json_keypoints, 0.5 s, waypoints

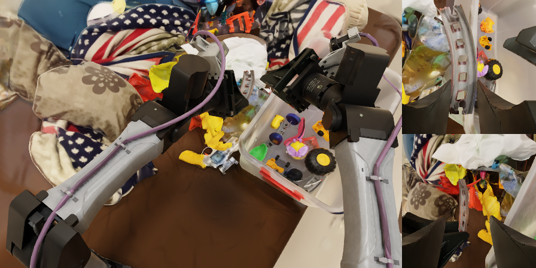R 520 -53 269, 64 58 -49, 7 -69 -72, 56. L 480 12 225, 74 -53 -42, -23 -78 58, 29. Camera 145 2 770, 38 12 -92, 29 -96 -1
{"right": {"points": [443.0, -123.5, 328.0, 517.8, -27.4, 296.2, 522.9, -79.3, 241.5]}, "left": {"points": [391.9, 75.4, 275.0, 474.7, -7.5, 239.1, 486.1, 31.1, 210.4]}}

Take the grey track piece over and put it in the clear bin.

{"right": {"points": [430.1, -112.3, 339.5, 504.0, -14.6, 311.3, 510.6, -64.6, 255.6]}, "left": {"points": [395.3, 68.4, 297.9, 481.3, -8.5, 263.3, 487.6, 6.4, 251.6]}}
